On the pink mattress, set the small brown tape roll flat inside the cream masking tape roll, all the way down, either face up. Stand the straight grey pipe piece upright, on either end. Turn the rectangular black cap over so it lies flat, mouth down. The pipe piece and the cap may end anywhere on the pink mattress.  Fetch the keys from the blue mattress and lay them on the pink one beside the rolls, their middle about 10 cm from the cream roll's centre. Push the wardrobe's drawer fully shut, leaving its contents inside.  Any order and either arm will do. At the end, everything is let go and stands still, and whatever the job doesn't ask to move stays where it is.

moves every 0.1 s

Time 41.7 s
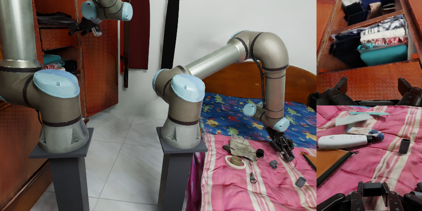C523 R679642436521553418403500475035 L375524535426558534458500409088

R508499501491497499490
R503500501496499499490
hold
hold
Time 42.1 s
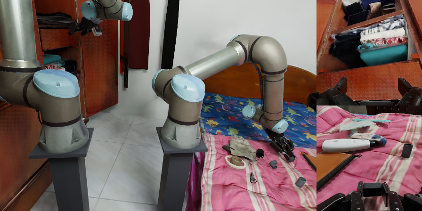C523 R680642436522548415403500474035 L375524535426558534458500409088

hold
hold
R501501501500499501490
R501504501
R501505502
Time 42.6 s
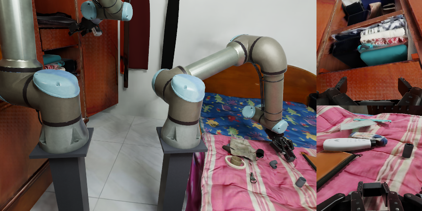C523 R681643436523548415404499473035 L375524535426558534458500409088

R500505502
R500503501500500501520
R500502500500500501520
R500500500500500501520
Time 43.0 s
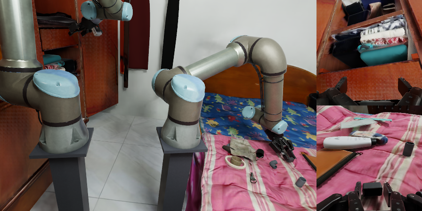C523 R681644437523548415404498473048 L375524535426558534458500409088

R500500500501500500513
hold
hold
hold
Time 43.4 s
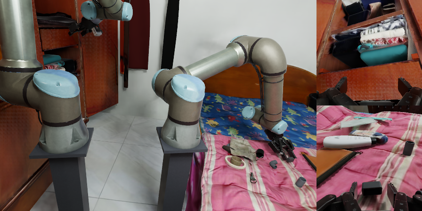C523 R681644437523549416404498473055 L375524535426558534458500409088

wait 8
R500500500509500503500
R500501499518500506500
R501500498529499509500
R501501499534499511500
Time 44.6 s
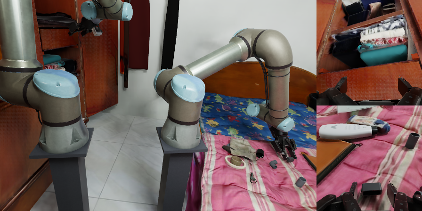C523 R681644436518570431404497472055 L375524535426558534458500409088

R501500499537499512500
R501500500537500512500
R501499499536500511500
R501499499536499511500
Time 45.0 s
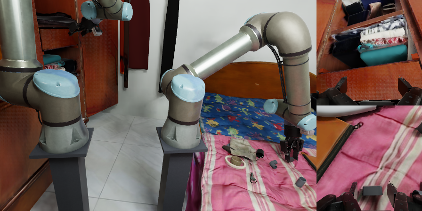C523 R681644436505596471405496470055 L375524535426558534458500409088

R500499499536499512500
R500499499537499512500
R501498500537500512500
R502497499537500511500
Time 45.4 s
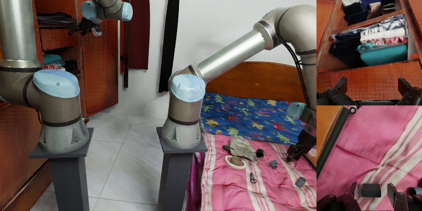C523 R681643436490598518406496467055 L375524535426558534458500409088

R502498499535500511500
R500500499534499511500
R500504500523499508500
R499507500513500505500
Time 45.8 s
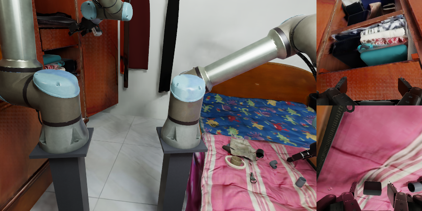C523 R681643436479583552406498465055 L375524535426558534458500409088

R499507500503500502460
R499504500501500501460
R500502501500500500460
R499502501500500500463
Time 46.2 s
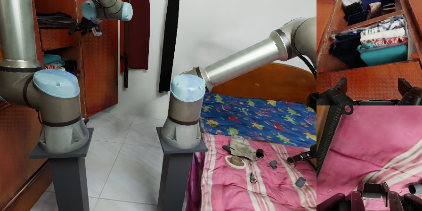C523 R682644435478581554406498466035 L375524535426558534458500409088

R499499501493500498466
R498495501486500496466
R499495501475500492466
R499497501469501490490
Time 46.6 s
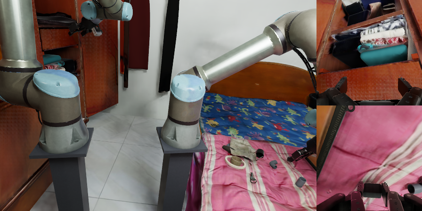C523 R681643435484592535406497466035 L375524535426558534458500409088

R499500501465501489490
R499499501465501489490
R499500501465500489490
R499499502465501489490
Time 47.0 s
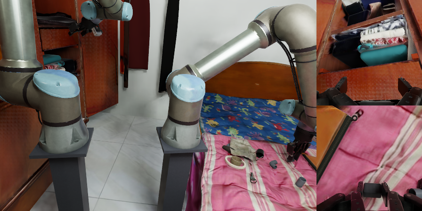C523 R681642436499600491405496469035 L375524535426558534458500409088

R499499502465501489490
R498500501465501489490
R499499501465500489490
R499499502465500489490
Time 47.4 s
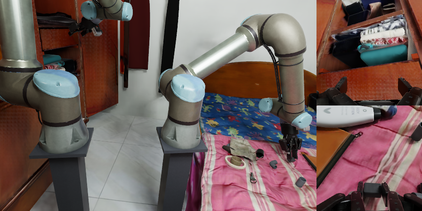C523 R681641436513585449404497471035 L375524535426558534458500409088

R499499502465501489490
R498500502466501489490
R498500502474501492490
R498500502482500495490
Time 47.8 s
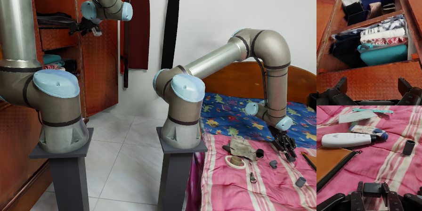C523 R680641436521557421404498473035 L375524535426558534458500409088

R500501501492500498490
R500502501496500499490
R500502501
hold
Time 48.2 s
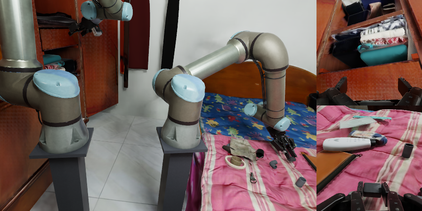C523 R681641436521553418403499474035 L375524535426558534458500409088

hold
hold
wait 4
R499503500
R499506500
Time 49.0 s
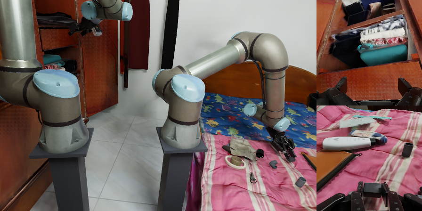C523 R680642436521552418404498474035 L375524535426558534458500409088

R499507500
R500506500501499499490
R500503500501499499520
R500502500501499500520
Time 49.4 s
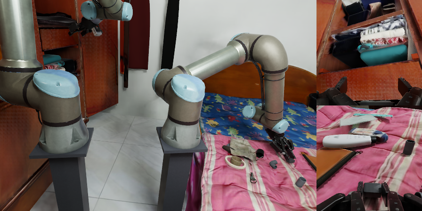C523 R680643436523553418404499473038 L375524535426558534458500409088

R499501499500500501520
R499501499500500501513
hold
hold
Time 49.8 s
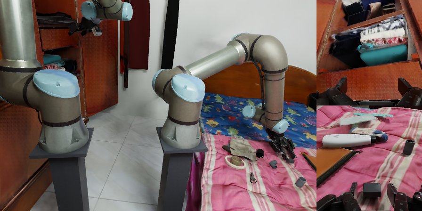C523 R680643436522553418404499473055 L375524535426558534458500409088

hold
R499492503
R498485507
R497470513
R497461516
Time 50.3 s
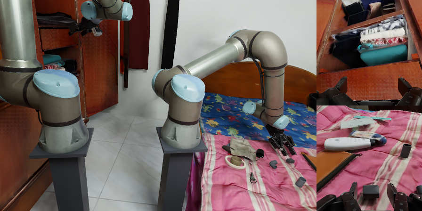C523 R679637439522553418404498473055 L375524535426558534458500409088

R497452517500500499534
R497449517500500499534
R497458514500500499532
R498469511500500500520
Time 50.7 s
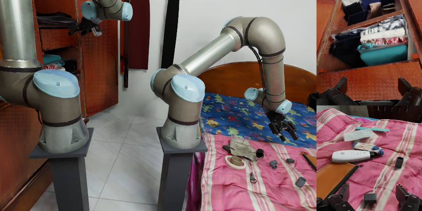C523 R678621444522553418404499473084 L375524535426558534458500409088

R498485505500500500508
R500492503
R500498501
R501498501
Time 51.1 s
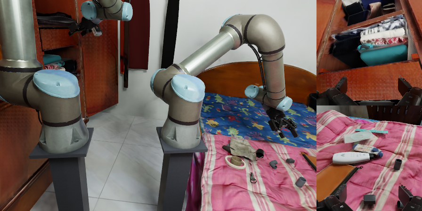C523 R678619445522553418404498473088 L375524535426558534458500409088

R501498501
hold
hold
hold
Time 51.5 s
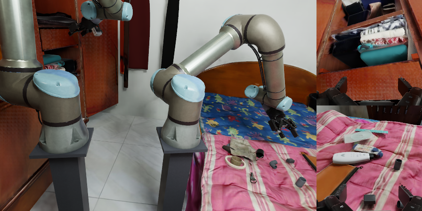C523 R678619445522553418404498473088 L375524535426558534458500409088

hold
hold
hold
hold
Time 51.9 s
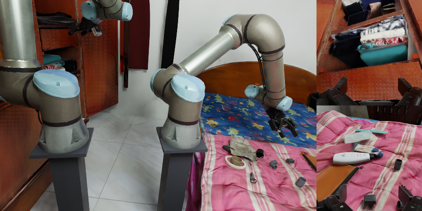C523 R678618445522553418404499473088 L375524535426558534458500409088

hold
hold
hold
hold
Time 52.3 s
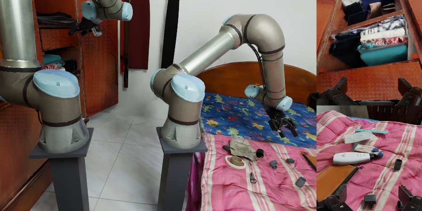C523 R678618445522553418404499473088 L375524535426558534458500409088

done
